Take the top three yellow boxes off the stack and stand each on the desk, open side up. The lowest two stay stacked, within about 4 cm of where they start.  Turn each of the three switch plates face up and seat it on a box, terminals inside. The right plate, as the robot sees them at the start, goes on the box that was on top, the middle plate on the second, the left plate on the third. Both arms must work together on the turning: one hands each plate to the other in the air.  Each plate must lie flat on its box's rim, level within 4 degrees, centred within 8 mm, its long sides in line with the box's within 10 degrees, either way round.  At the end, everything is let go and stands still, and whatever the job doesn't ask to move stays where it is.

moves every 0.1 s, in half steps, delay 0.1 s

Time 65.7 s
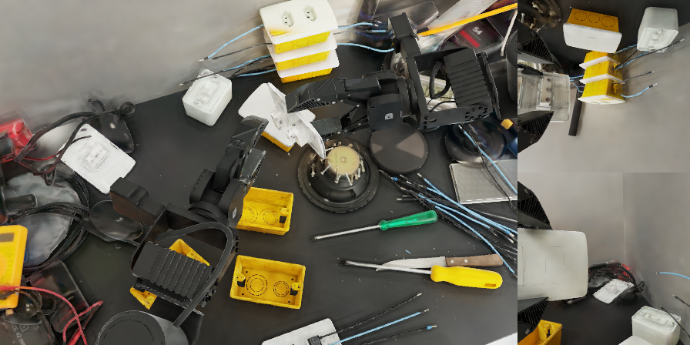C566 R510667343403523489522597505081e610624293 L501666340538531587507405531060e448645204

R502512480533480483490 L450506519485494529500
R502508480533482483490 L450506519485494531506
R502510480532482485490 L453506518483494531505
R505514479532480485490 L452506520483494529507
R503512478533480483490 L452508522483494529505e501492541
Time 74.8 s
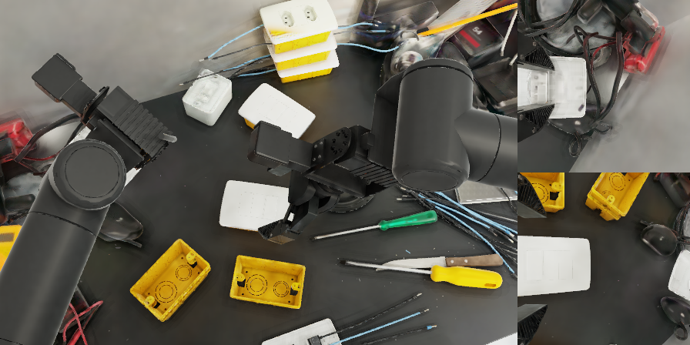C566 R503695325450586507515501599096e607622295 L438691344461587530559499581042e442626243

R506488510481512510500 L529486498512502484490
R508482512472516514500 L544484496515504479490
R514480520470520516500 L553478494518504473490
R512480521469520518500 L559476495519504471490
R512480519467520517500 L557476494519504471490
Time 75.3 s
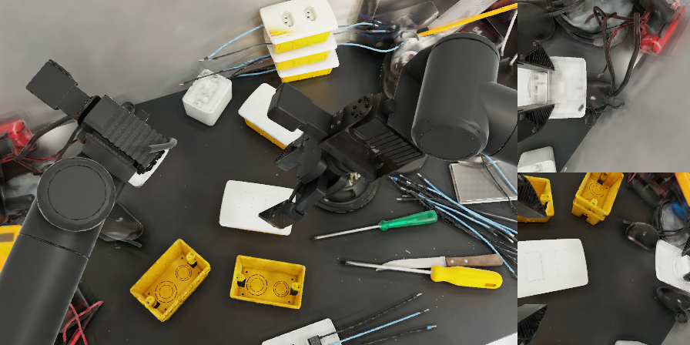C566 R504690327441581496525523594096e610622294 L449686345477588542559479578042e439628236

R512480519468520515500 L559476495519504471490
R510478521470520516500 L557476492519504471490
R510478521467520517500 L557476492519504471490
R512480519467520517500 L557476492519502471490
R512480521467520517500 L557476494519502471490
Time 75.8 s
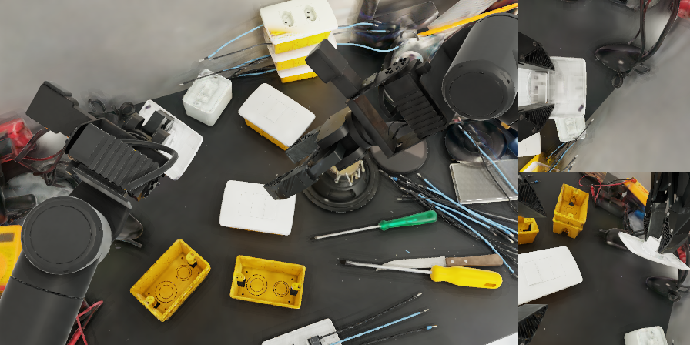C566 R506684331428568486534552578096e612622293 L464678345501582557552451569042e438633226

R512480519467520517500 L557480494519504471490
R510480519468520515500 L551482493519504471490
R509478516467518517500 L549488493519504471490
R507478516467518517500 L547492492519504471490
R508480518467520517500e491514494 L547494492519504471490
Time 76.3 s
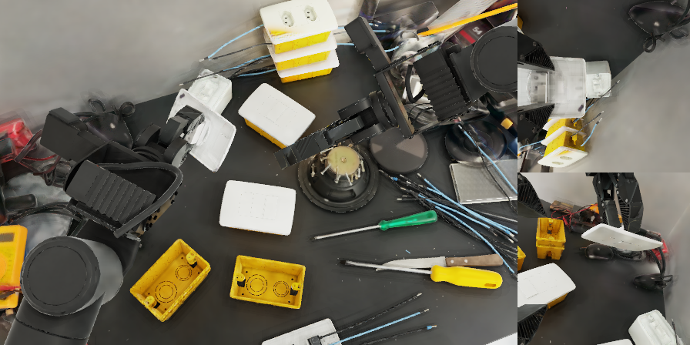C566 R509678335416552481535577554096e613623292 L478671345523566571538427556042e439638217

R508478518467520517500 L547494492519504471490
R509478516467520517500 L549494493517504471490
R508480518467520517500 L551494491517504471490
R509480516467518517500 L551494493519504471490
R508480518467518517500 L549496493519504471490
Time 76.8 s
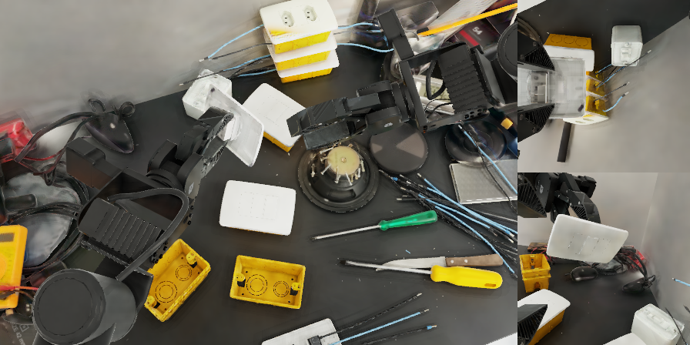C566 R511671339407533484529593524096e611625291 L491667344540544580519410540042e443642210

R508482518470518516500 L547496492516504473490
R507486514473516512500 L541496493514504476490
R506490510479512510500 L532498495510504482490e526514494
R504492509483510511500e507500497 L526502496507502485490e526514496
R503494507484510509500e509498498 L521500499507502487490
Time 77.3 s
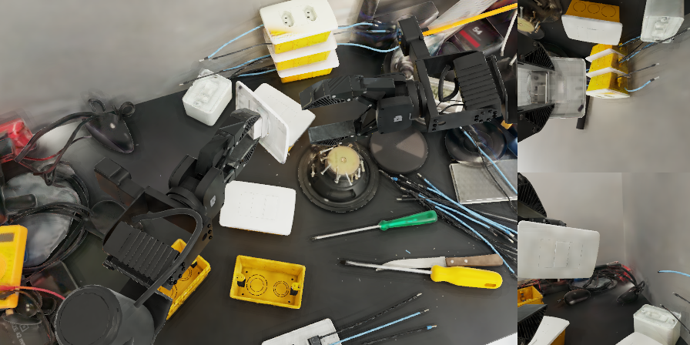C566 R512666343402518491518598499096e610627290 L500664343550523583501403526042e448645207

R505500503487508503500 L519500496507502489490
R505500503489506504500 L517500498506502491490
R505500505491506504500 L517502496504502491490
R502500502493504503500 L513504497
R500498502493504505500 L513502495503502495490
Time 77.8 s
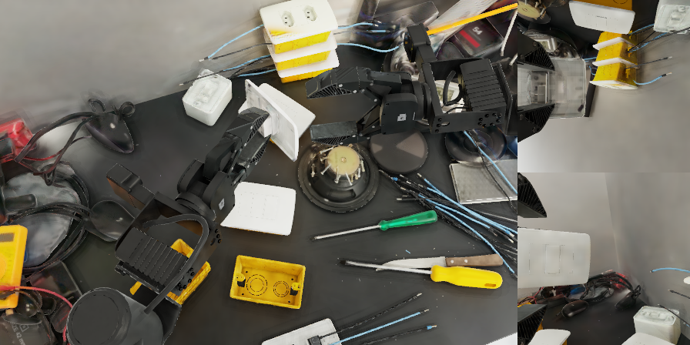C566 R513664345401513495514598488096e611627290 L504663343552514584493402521042e451646207

R500496502490504506500 L515500495504502493490
R502498502491504504500 L515504495503502495490
Re508496502 L511504496
Re508494502 L505504497
R499506496 L505504497
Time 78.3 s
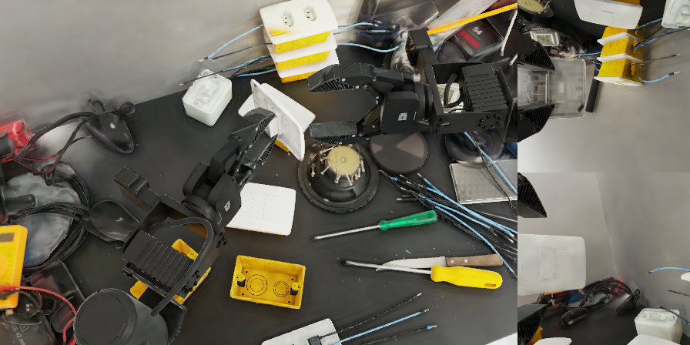C566 R514663346400510498510598483096e611627289 L506663343553509584489402518042e452647207

L505502497
L505502497
L503502497
hold
hold
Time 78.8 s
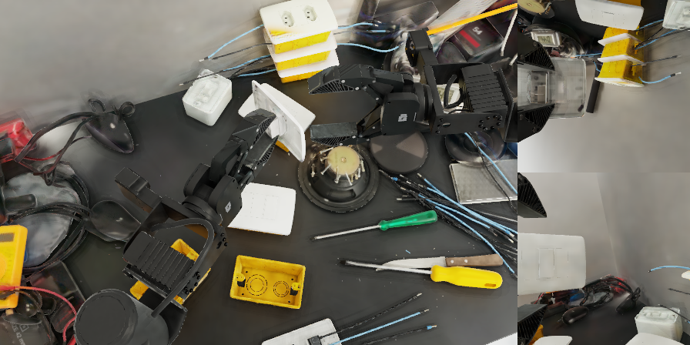C566 R514663345401510498510598483096e612627289 L506663343553509584489402518042e452647207

hold
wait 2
R489500502502498500500
R481500502502496500500
R463500502500492502500
R450500503500490502500
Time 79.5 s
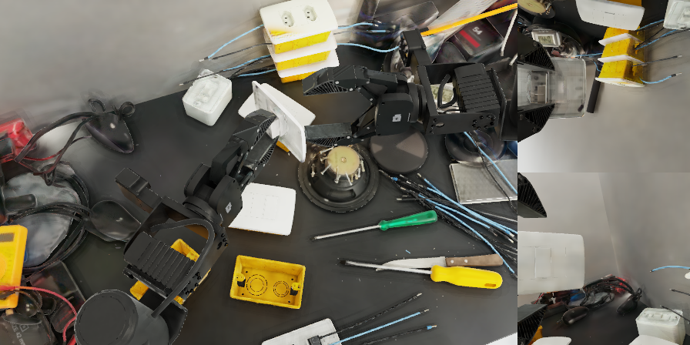C566 R511664345401509496510598483096e609626291 L506663343554509584489402518042e452647207

R448498503502492502500
R456496502
R475500501
R487502501e490490510
R495502503500498498472e496488509
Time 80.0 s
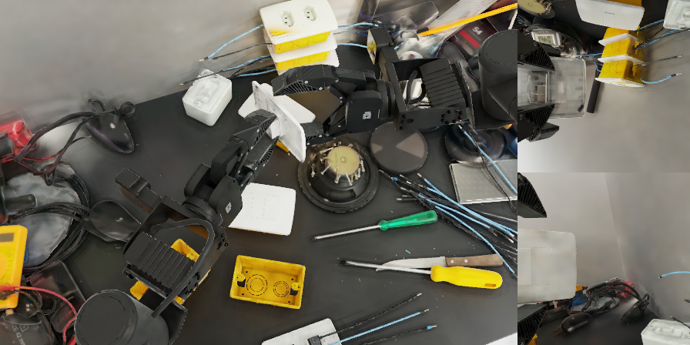C566 R501664345401507491509598484096e599624296 L506663343554509584489402518042e452647207

R502504500500498498472
R502500502500500500476
R500500500500500500489
R500498500500500500489
R500498500500500500489
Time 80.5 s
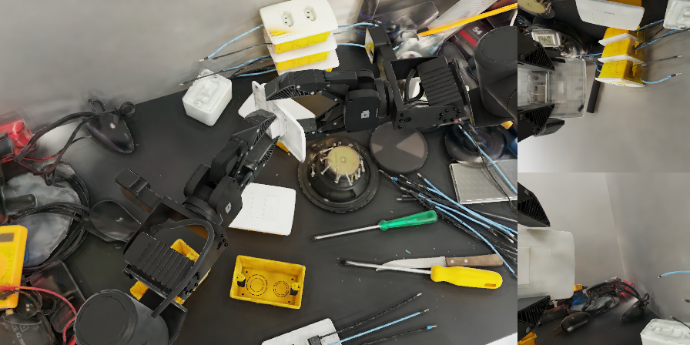C566 R501664345401508491510598484079e599622297 L506663342554509584489402518042e452647207

R502498500 L500500500500500500514
R502500500 L500500500500500500514
R502500500 L500500500500500500513
R502500500 L500500500500500500506
R502500500 L500500500
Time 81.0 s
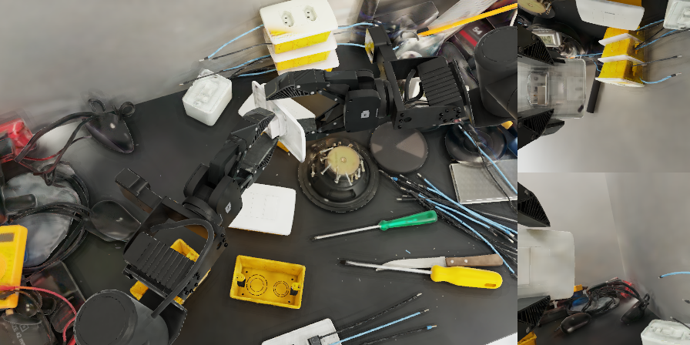C566 R501664345401508491509598484079e599622297 L506663342554509584489402518054e452647207

R500500502 L500502500
L500502500
L500502502
R507500504
R516500510
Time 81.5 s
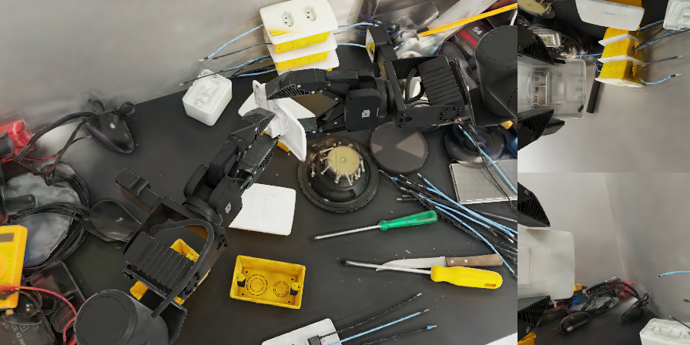C566 R501664345401508491509598484079e599622297 L506663342554509584489402518055e452647207

R527502514505498497490 L496498501497500505500
R536504514510496494490 L491500502496498509500
R528508494519490488490 L478498507494496519500
R516512473528486486490 L468502507490496526500
R510514457532484485490 L461496510491496533500
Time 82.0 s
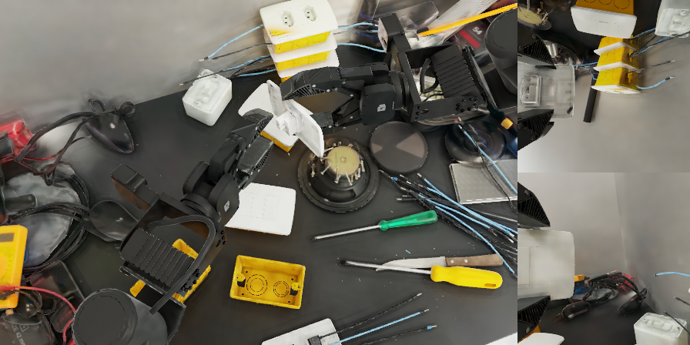C566 R507665346402514487515599494079e602619299 L504665343551519584499403523055e451646207

R511516453532484485490 L460498512490494535500
R509514453532482485490 L462496512491494533500
R507516452532482485490 L467498509489496532500
R507514452532482485490 L465498509488496534500
R509514453532484485490 L465496510490496535500
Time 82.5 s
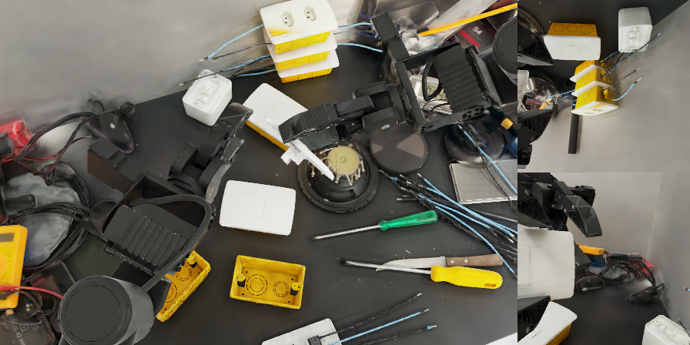C566 R509669334408533479527593526079e614620294 L495667345538543582527410534055e446644210

R508514455532484485490 L465498510491496533500
R509514453532482485490 L465498510489496532500e500494529
R507514452533482483490 L465498510488496534500e501494531
R507516452533482483490 L467496511491496533500
R507520452532482485490 L463496508491496533505
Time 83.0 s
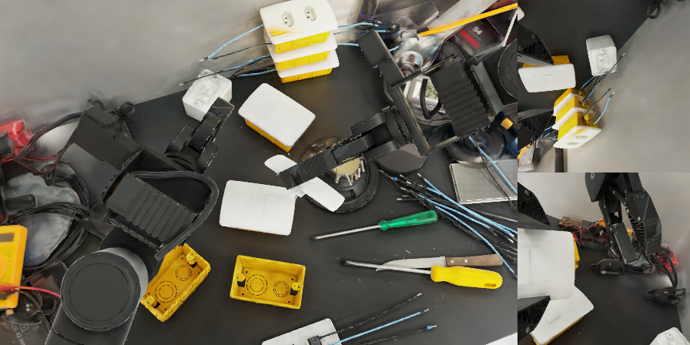C566 R511673323418552478534576555079e622619290 L486668347519561577551426545055e445641217

R507522452532482485490 L462500506489498532505
R507524450532482485490 L454500504488496534513
R507524452532482485490 L445500500488496534511
R507526452532482485490 L445500498488496534517
R505524452532482485490 L439502498488496534512
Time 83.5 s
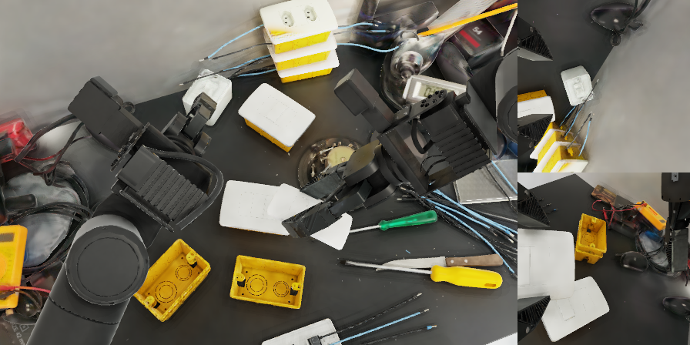C566 R512679312429569484532551580079e626619288 L474669347497571570568450554068e442637224

R505524450530482484490 L443502499488496534518
R505524450530482484490 L439502498488496534513
R505524452530482484490 L447502498489496532518
R502520453525484487490 L451502499489496528513e501490521
R500514465518488492490 L465500500491498521508
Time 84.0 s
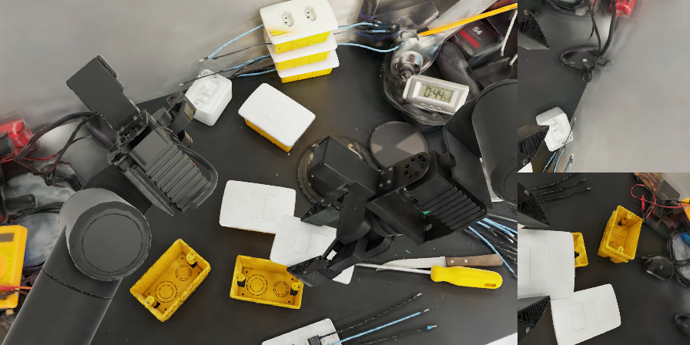C566 R514685302442581496525522594079e626620287 L460670346472574562576478561091e440633230

R500512473516490493490 L471500500495498515512
R501510478514492493490 L473498500495498515509
R501510478512492494490 L478502497495498513507
R500508484509494496490 L482500500497498512500
R501508486509496496490 L484502498496498509500
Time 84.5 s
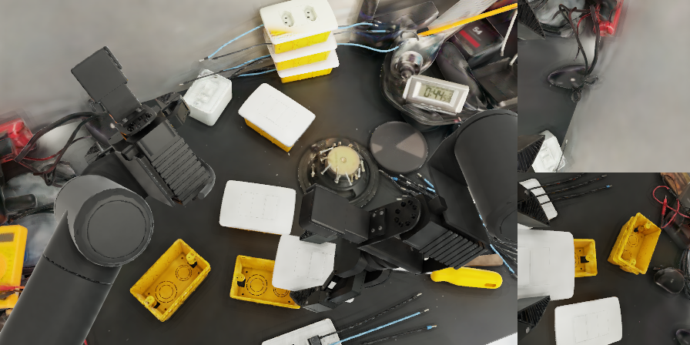C566 R515688296447585503518508598079e624622286 L453671345461572557578492563104e440632233

R498504489507496497490 L490500500497500505500
R499506487505496497490 L489498502499500506500
R500506490507496495490 L486500499498498508500
R498504489509496498490 L484502498496498507500
R497502493 L492500500
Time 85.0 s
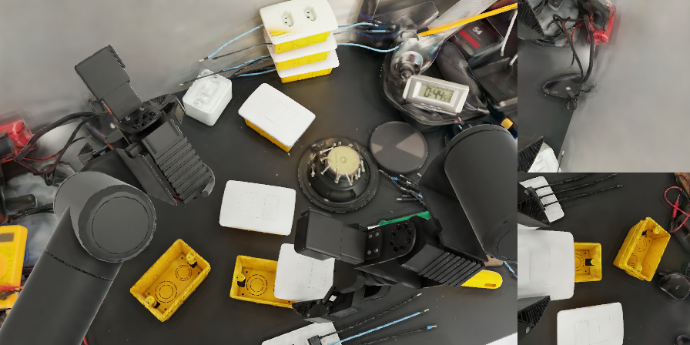C566 R515689293450586507515501599079e622624286 L450671345456571555577498563105e440631234

hold
hold
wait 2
R487504503
R474506504
R449510507
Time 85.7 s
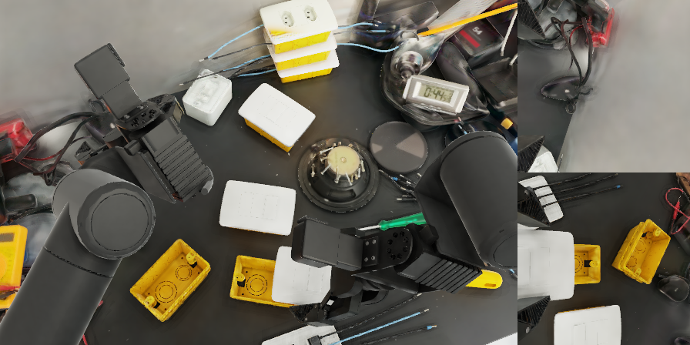C566 R514690293450586507514500599079e620625286 L449671345455571555577500564105e440631234

R434514512
R443512508
R453522508500502498490
R455534508e456504515
R469546503e473500508
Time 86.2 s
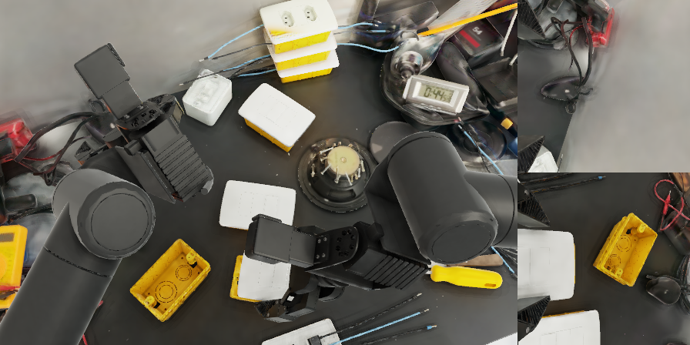C566 R501695295450586508515500599079e609630288 L449671345455571555577500564105e440631234

R488554506
R500554498
R501548494
R501530496
R501516496
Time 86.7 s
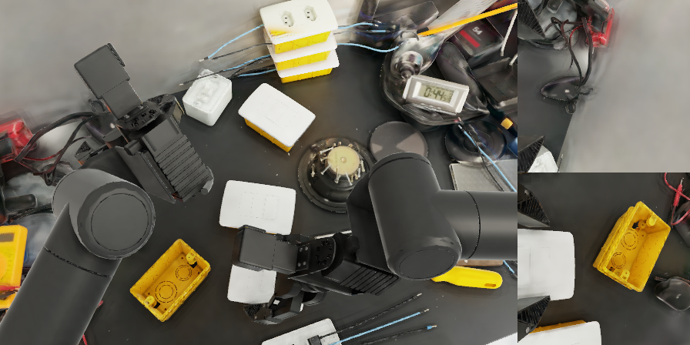C566 R498706296451587508515499599079e606631288 L449671345455571555577500564105e440631234

R498506498500500502517
R498502498500500502517
R500502500498500500515
R500502500498500498507
hold
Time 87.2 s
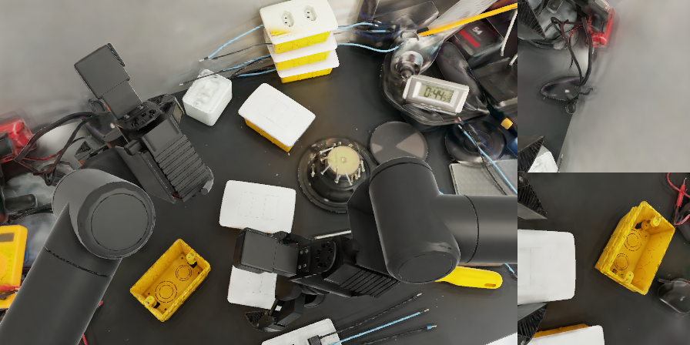C566 R498708295450586508515500599095e606631287 L449671345455571555577500564105e440631234

hold
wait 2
R502488500
R506476499
R510446500
R516426500
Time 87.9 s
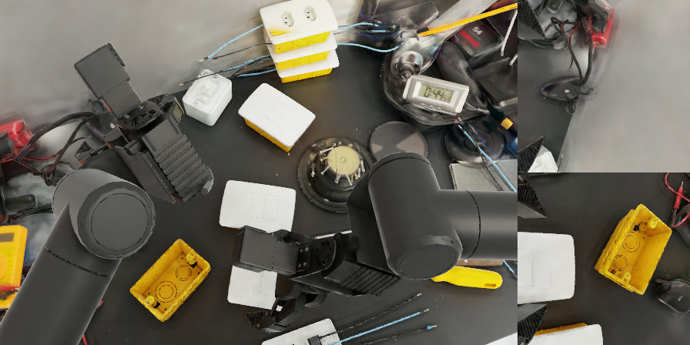C566 R499704294451587507515501599096e606631288 L449671345455571555577500564105e440631234

R516414504
R516416504
R511438507
R507458506
R505482503
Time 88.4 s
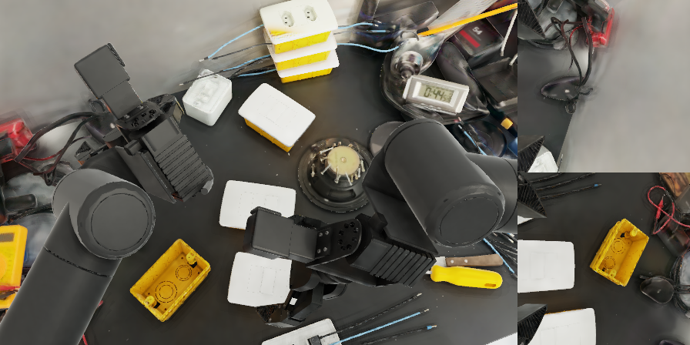C566 R503686294451587507515500599096e608628290 L449671345455571555577500564105e440631234

R503494503e508488508
Re508488508
R504502501
hold
hold
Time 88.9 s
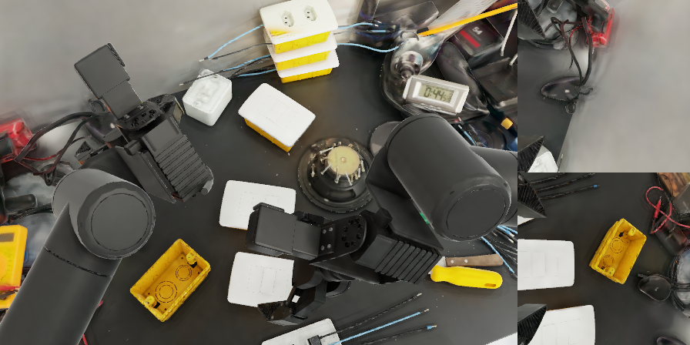C566 R503685294451587508515500599096e608626291 L449671345455571555577500564105e440631234

hold
hold
hold
hold
hold
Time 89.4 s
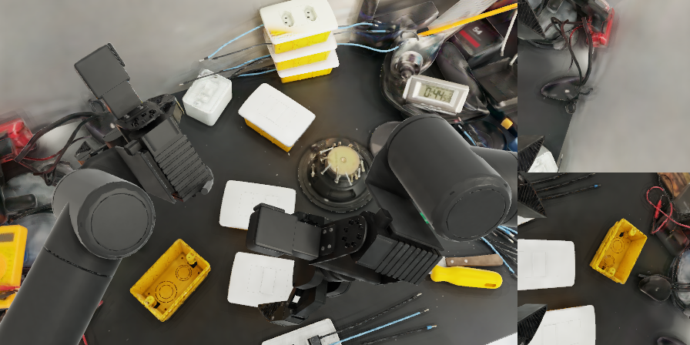C566 R503685294451587508515500599096e608626291 L449671345455571555577500564105e440631234

hold
hold
hold
hold
hold
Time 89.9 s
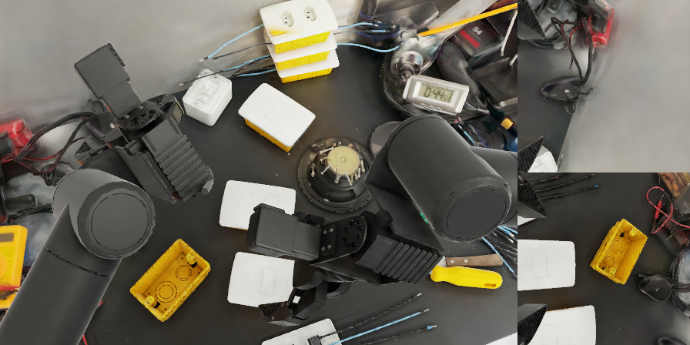C566 R503685294451587507515500599096e608626291 L449671345455571555577500564105e440631234

hold
hold
hold
hold
hold
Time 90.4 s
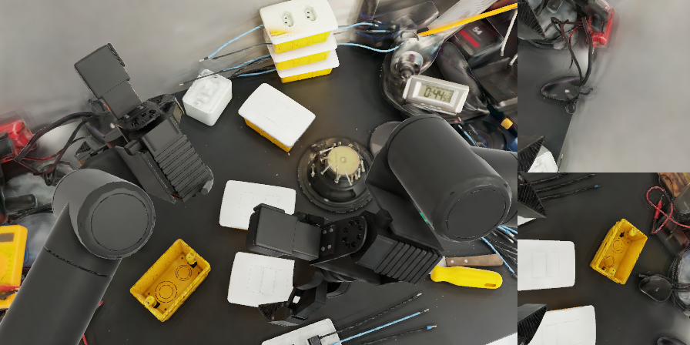C566 R503685294451587507515500599096e608626291 L449671345455571555577500564105e440631234

done
